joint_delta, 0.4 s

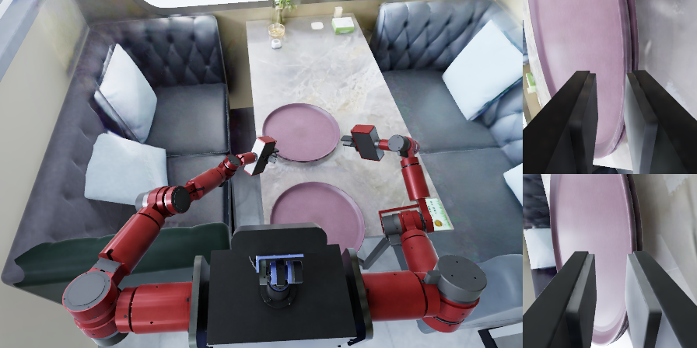R joints 159 -81 71 41 60 -63 -139, 674 -347 367, 60 60 -53, -30 -45 -84, 15. L joints -163 -110 -113 -18 -33 -12 -17, 639 -40 354, 58 -57 -59, -43 40 -81, 14. Camera -151 31 1366, 56 -1 -83, -5 -100 -2

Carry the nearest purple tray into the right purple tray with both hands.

R501507500520498486515505 L501500512506499495491501
